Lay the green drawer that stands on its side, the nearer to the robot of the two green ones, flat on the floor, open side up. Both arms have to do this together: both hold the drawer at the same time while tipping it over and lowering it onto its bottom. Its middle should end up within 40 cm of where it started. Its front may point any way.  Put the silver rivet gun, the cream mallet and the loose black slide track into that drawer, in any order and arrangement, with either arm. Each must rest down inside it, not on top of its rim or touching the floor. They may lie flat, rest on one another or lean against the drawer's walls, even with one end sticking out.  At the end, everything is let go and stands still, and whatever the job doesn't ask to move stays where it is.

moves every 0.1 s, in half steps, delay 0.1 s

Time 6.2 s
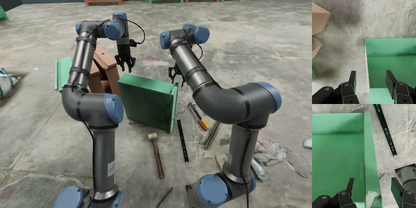C547 R527638408483587454593498463055 L448634443497599488593499462045

R498506494498500502500 L498516496
R498508494 L500510498
R498504496 L500514498498500502500
R498504496498500500500 L500508498
R498504496 L500508496496500502500
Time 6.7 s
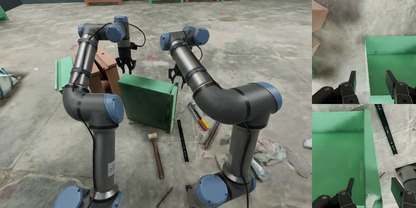C547 R527639408482587453593499463055 L447638443495599485593499462045

R498504496 L500510498
R498504498 L500506498
R498502496 L498504498
R498500494 L498498496
R496500494 L498496496
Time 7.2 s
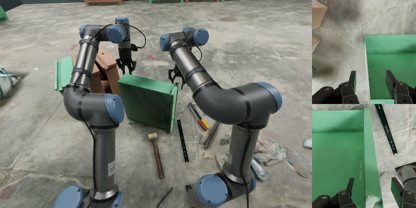C547 R526640407482586452593498463055 L447639442495599484593498462045

R496500494 L498496498
R496500494 L498496498
R498498494 L498496496
R496500494 L496496496
R496500494 L496498496
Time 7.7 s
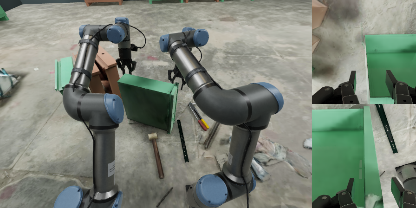C547 R526640406482586452593498463055 L447639442495599484593498462045

R496500494 L496498498
R498498494 L496498498
R498500494 L496496498
R496500494 L496496496
R496500494 L496496498
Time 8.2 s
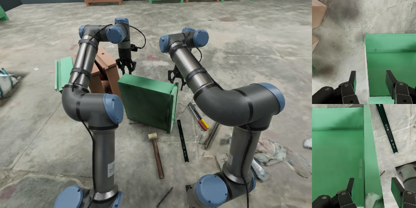C547 R526641404482586452593498463055 L447639441495599484593498462045

R498498496 L496498498
L496498500
hold
L498496500
L498496500
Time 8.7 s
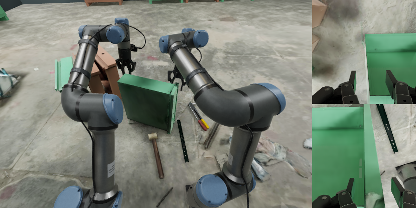C547 R525640404482586452593498463055 L447639441495599484593498462045

L498496500
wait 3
R500500500500500500460
R500500500500500500460
R500500500500500500460
R500500500500500500461
R500500500500500500475
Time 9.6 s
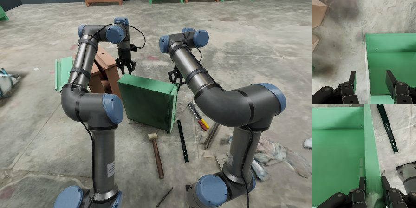C547 R525640404482586452593498463026 L447639441495599484593498462045

R500500500500500500474
R498500502500496500474 L493502490494496502500
R496500502500494500490 L485504481490494503500
R494500504500490500490 L479506475486492505500
R492500504498492500490 L481510475486492505500
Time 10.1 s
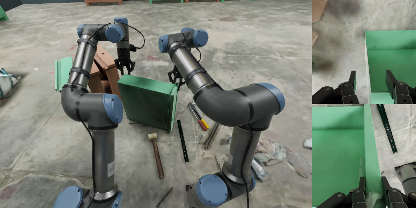C547 R525640404484586452594498465026 L445639438494598479594498465045

R492500504498494500490 L487508481490494505500
R494500504500494500490 L487508483490494503500
R494502504500494500490 L487508483490494503500
R494502504500492502490 L487508481488492503500
R494502504 L489508483490494503500
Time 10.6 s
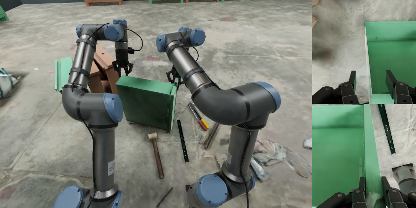C547 R524640405486586451595498470026 L442640433492595471595498470045

R494502504500494500490 L491508485490494503500
R494502504 L491508485492496502500
R496502502500496500490 L493508490494496502500
R498502502500496500490 L493508490494496502500
R496502502 L495504490494496502500
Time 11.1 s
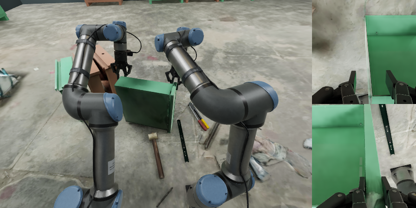C547 R523640405488586451596499473026 L440640430492593465596498473045

R496502502 L495504490494496502500
R496502502498498500490 L494506492494498502500
R496502502498496500490 L496506492
R496502504 L496506494496498502500
R498502502 L496506494496496502500
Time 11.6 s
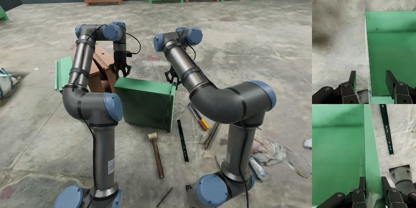C547 R522640405489586450597498476026 L439641428492592461597498475045

L496502494
R498502502500498500490 L496504496496498500500
L496506496
L496502496496498500500
R498502502500498500490 L498506496
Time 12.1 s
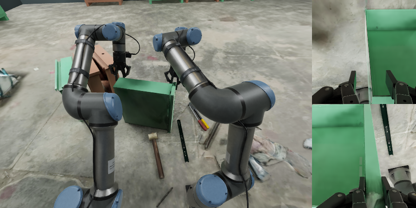C547 R522640405490586450597498477026 L438641427492591459597498477045

R498502502 L498502496496498502500
R498502502 L498506496
R498502502500498500490 L498504496
L498506494496498500500
R498502500 L498502494
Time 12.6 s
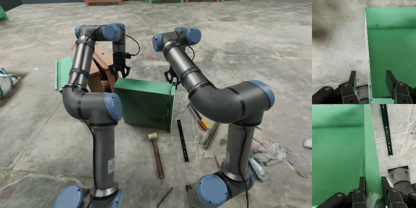C547 R522640406490586450598498478026 L437641426492590457597498478045

R498502500 L498502494
R498502500500498500490 L498504498498498502500
hold
hold
L500506500
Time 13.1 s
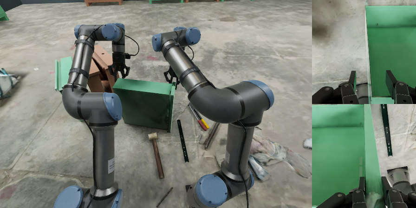C547 R521640405491586450598498479026 L437641425492589456598499479045

L500506500
L500506500
hold
hold
hold
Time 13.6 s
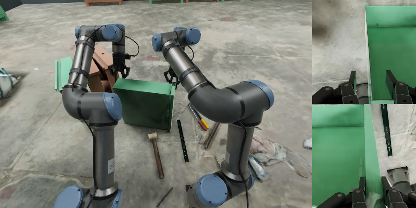C547 R521640405491586450598498479026 L437642425492589456598499479045

hold
L500498500500500500460
L500498500500500500460
L500498500500500500460
L500502500500500500471
L500502502500500500487
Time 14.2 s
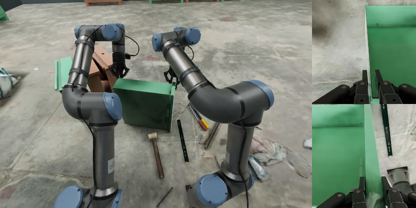C547 R521640405491586450598498479026 L437641425492589456598499479004

hold
hold
hold
hold
R499494512504500498490 L499496510504500498496
R501490522508500498490 L501490520508500496496
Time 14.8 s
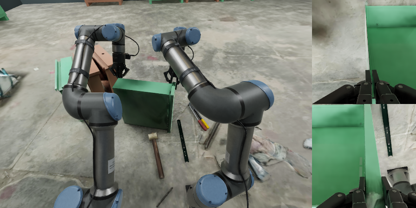C547 R521640406491586450598498479026 L437641425492589456598499479004

R500484530512500497490 L500486528512500497496
R502482530514500497490 L500484528514500497496
R502480530514500497490 L500484528514498497496
R500482530514498497490 L500482526514498497496
R500484530514498497490 L500484526512498497496
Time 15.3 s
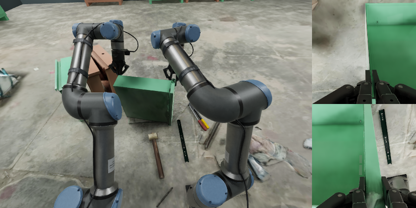C547 R521637413493591459598498480026 L437638432494594466598498480004

R500488532514500497490 L500492530514500497496
R502490534516500497490 L500490532516500495496
R502490534516500497490 L500494530516500495496
R502490534516500497490 L500490528514498495496
R501488522512500499490 L501492520510500497496
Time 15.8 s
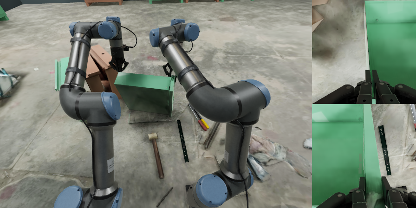C547 R521636420496595469598497480026 L437637439497597477598498480004

R501490524512500499490 L501492522510500497496
R500492526514498499490 L501496524512500497496
R502494534516500497490 L500496530516498497496
R502494534516500497490 L500496530516498497496
R502494534516500497490 L500496530516498497496
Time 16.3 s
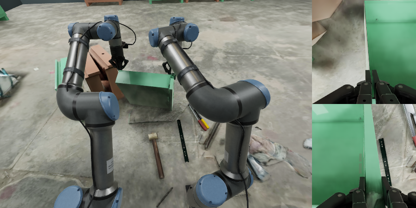C547 R521635427499598479598497481026 L437637445499599486598498480004

R503494522512500499490 L501496520510500497496
R501496522512500499490 L501500518510500497496
R503498524512500497490 L501500522512500497496
R502500534516498497490 L500504530516498497496
R502500532516498497490 L500502530516498497496
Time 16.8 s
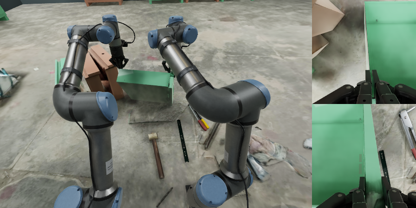C547 R521636433501599489598497481026 L437638451502600496598498481004

R502500532516500497490 L500504530516498497496
R501498522512500497490 L501500522512500497496
R500498500508500498490 L498500498506500498496
R497498478 L495500476
R494498468 L494502466
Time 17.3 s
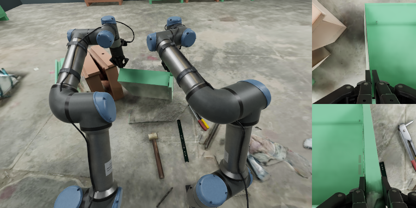C547 R521638436503600496598496482026 L436639453503600503598497481004

R494498468 L494502468
R494498468 L494502468
R494500468 L494504468
R494498470 L494502468
R496498472 L496502472
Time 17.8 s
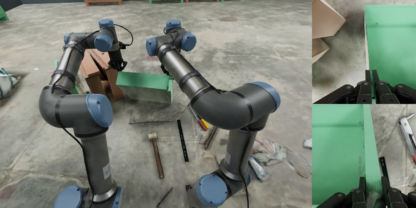C547 R520639429503600496598496482026 L435641446503600503598497481004

R496500472504500500490 L496504472504500498496
R496504472508500500490 L496506472506500498496
R494506470508500498490 L494508468508500496496
R496506470508502498490 L496508468506500498496
R496506470506502498490 L494508468506500498496
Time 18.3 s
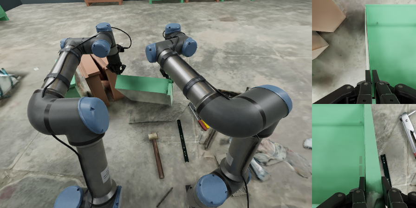C547 R518641422504600500598497482026 L433643440504600507598497481004

R496508468508500498490 L496508468506500498496
R496508470508500498490 L494510468506500498496
R496508472506500498490 L496508472506500498496
R498508474506500500490 L496508472506500498496
R496510472506500498490 L496510472506500498496
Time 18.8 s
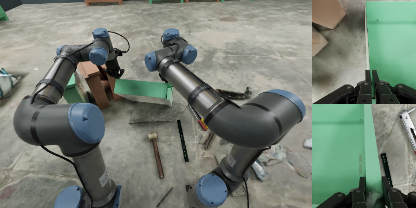C547 R517643416505600505598496481026 L432645433505599512598497482004

R496512470508500498490 L496512470506500498496
R496512470508500498490 L496512470506500498496
R498512472508500498490 L496512468506502498496
R496512472506500498490 L496512470506502498496
R496512472506500498490 L496512470506500498496
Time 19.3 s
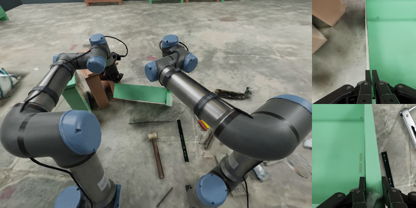C547 R516646409506599511598496482026 L431648427506599516598497481004

R498512474506500500490 L498510474506500498496
R498512474506500500490 L498512472506500498496
R498514474506502498490 L496514474506500498496
R496516472508500498490 L496516472506500496496
R496516474508500498490 L496516472506500496496
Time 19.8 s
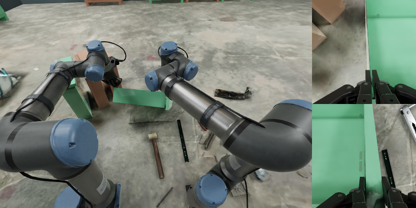C547 R515649404507599515598496481026 L430651422507598520598497481004

R498516474508500498490 L496516472506500498496
R498516474506502498490 L496516472506500498496
R498516472508500498490 L496516472508500498496
R497514476506500498490 L498514474506500498496
R497514476506500498490 L497514476506500500496
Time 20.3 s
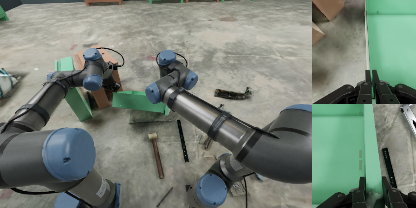C547 R514653398508598521598496481026 L429655415508597525598496481004

R497514478506500500490 L497516478506500498496
R497518476508500500490 L496520474506500498496
R497518476508500500490 L498520474506500498496
R497518476508500498490 L496520474506500498496
R497520476508500498490 L498520474508500498496
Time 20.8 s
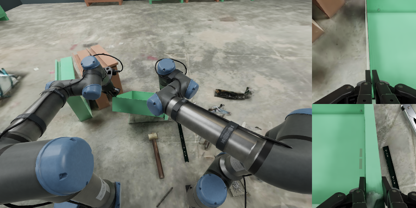C547 R513658392508596526598496482026 L428660410509595529598497481004

R497520476508500498490 L496520474508500498496
R497516478506502498490 L497516478506500498496
R499520486506500498490 L499522486506500498496
R500524494508500498490 L500526492508500498496
R502532498510500499490 L502532496508500498496
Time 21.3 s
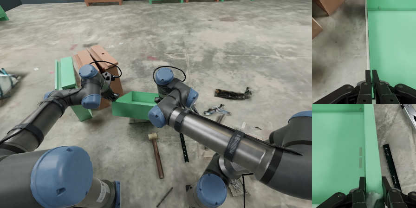C547 R512663388510594531598496482026 L427665406510593535598496481004

R502530498510500499490 L502530496508500498496
R502530498510500499490 L502530496508500498496
R502530496510500499490 L502534496508500498496
R502530496510500499490 L502532496508500498496
R502522498506500500490 L502524496506500498496
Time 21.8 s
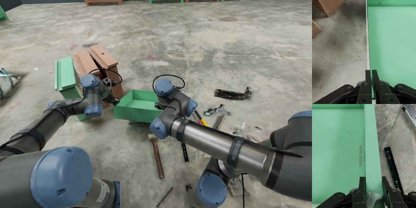C547 R512670387511592538598496481026 L427672405511591540598497481004

R504520506506500500490 L504522504506500498496
R503522514506500500490 L503522510506500498496
R507528518508500498490 L507528516506500498496
R507528518508500498490 L507530514506500498496
R507526516508502498490 L507530516506502498496
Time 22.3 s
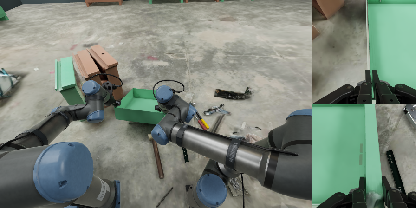C547 R513676390511590543598496482026 L428678407511589545598497482004

R507526516508502498490 L507530514506502498496
R507526518506500498490 L507528516506500498496
R507524516506500498490 L505526514506500498496
R507524516506500498490 L505524514506500498496
R507524516506500498490 L507524514
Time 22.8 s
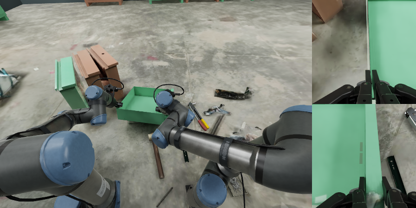C547 R514681393513587548598496481026 L429684411513586549598497481004

R507526520506500498490 L507526518506500498496
R507526520506500498490 L507528518
R507526520506500498490 L507526518506500498496
R507526520506500500490 L507526516506500498496
R509526519506500500490 L507526516506500498496
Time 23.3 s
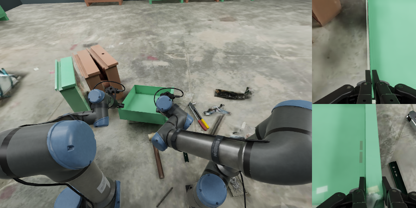C547 R514687398513585552598496482026 L430690415513584553598497481004

R509524517506502500490 L507524514506500498496
R505514510 L506516508
R506514506504502498490 L504514504
R504514502504500498490 L504516500502500500496
R504520502506500498490 L504522500504500500496
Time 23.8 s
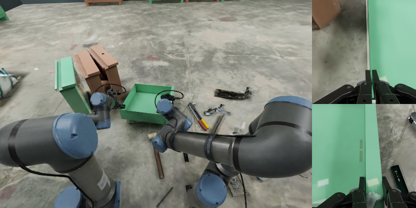C547 R515692400514583555598496481026 L431694418513582555598496481004

R504518502 L502520500
R504516502504500500490 L502518500504500498496
R504514502 L502516500
R504512502504500498490 L502514500
R502510502 L502512500502500500496
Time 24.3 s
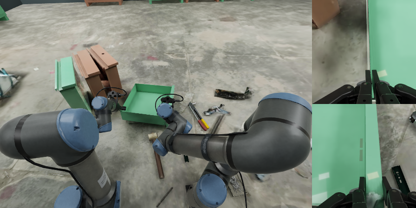C547 R516695400514581556598497481026 L431698418514581557598496481004

R502510502 L502512500
R502510502504500500490 L502512500
R502508502 L502510498502500500496
R502506502 L502508498
R502506502 L502508498
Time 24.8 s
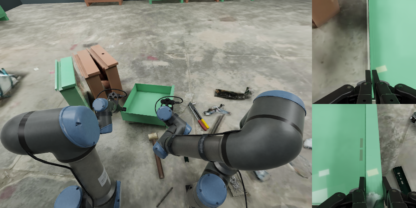C547 R516698400514580558598496482026 L431700418513580559598497481004

R502506502 L502508500502502498496
R504504500502502500490 L502506498
R504504500 L502506498
R502502502 L502506498
R502504502 L502506500
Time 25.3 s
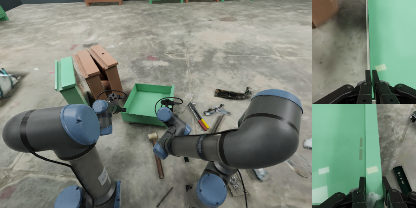C547 R516699400514580559598496481026 L431702418515579559598496481004

R502504502502500500490 L502506500
R502504502 L502506498
R502504502 L502506498502500500496
R502504502502500500490 L502506498
R502504502 L502506500
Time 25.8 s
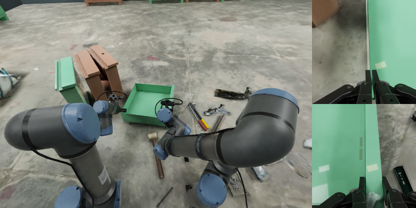C547 R516700401514579559598496481026 L431703418514579560598497481004

L502506500
hold
hold
hold
hold
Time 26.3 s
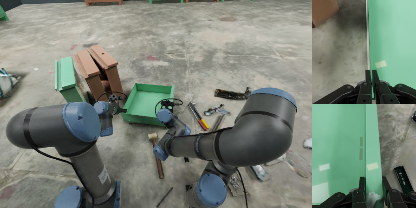C547 R516701401514579560598497481026 L431703419514579560598497481004

R502498500502500500540 L502500498500500500540
R502496500502500500540 L500500498500500500540
R502484500502500500540 L500488498500500500540
R500474500500500500534 L502476498500500500540
R500466500500500500521 L502466498500500500529
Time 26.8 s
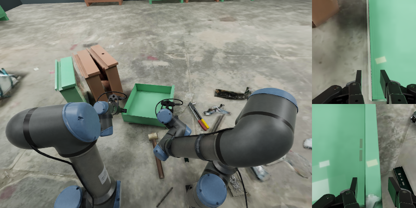C547 R516700401514578560598496481053 L431703418514579560598497481035

R498466502500500500509 L502464500502500500516
R500464502 L504464500
R498464502 L504464500
R500464500 L504462500
R500466500 L502464498
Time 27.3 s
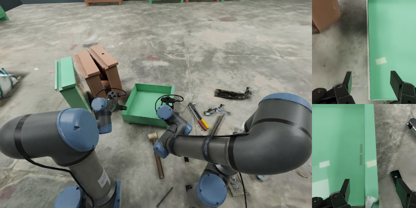C547 R516692401514578560598496481068 L431694418514578561598497481058

R500474500 L502474500
R500486500 L502486500
R500496500 L502496500
L504498498
L504498498
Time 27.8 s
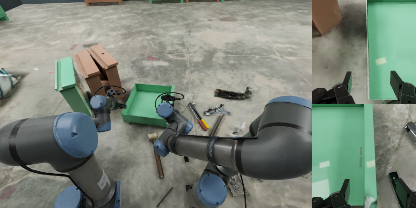C547 R516688401514578560598496481068 L431691418514578561598497481058

L502498498
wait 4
R512498501498502500500
R544490503492504498500
R594480500484506497500
R639468492478506497500
R674460474472508498500
R693450453470508502500
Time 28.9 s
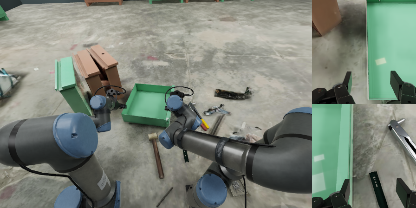C547 R538684399518585549597492478068 L431691418514578561598497481058

R699442426470508506500
R688438403471508512500
R667438386475508515500
R639440380481506517500
R607446386487504515500
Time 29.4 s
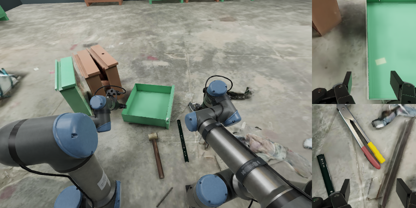C547 R579670378513595529596495473068 L431691418514578561598497481058

R572458408491504513500
R542474440496502508500
R518488473
R504496492
hold
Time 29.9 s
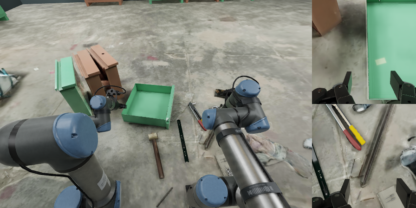C547 R588664365507597525596500472068 L431691418514578561598497481058

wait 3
L508500502498500498500
L532504506492500496500
L565506512487498491500
L601510512479498489500
L632512508473496486500
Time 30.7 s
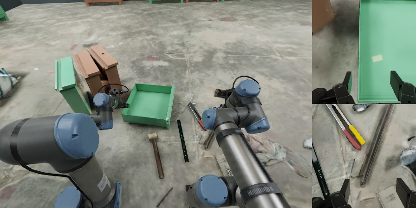C547 R588664365507597525596500472068 L441692419517582555598491482058

L660514500467496488500
L685514485463494490500
L702512466460494496500
L712508445460492500500
L715504423462492506500
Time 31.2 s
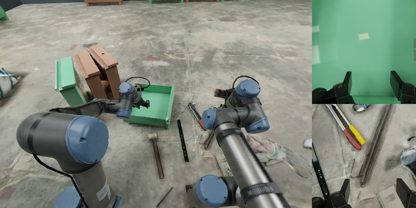C547 R588664365507597525596500472068 L482695414521593530598481491058

L708500402463490510500
L697496386467490514500
L678492376471490516500
L656490373477492519500
L629490380481494519500
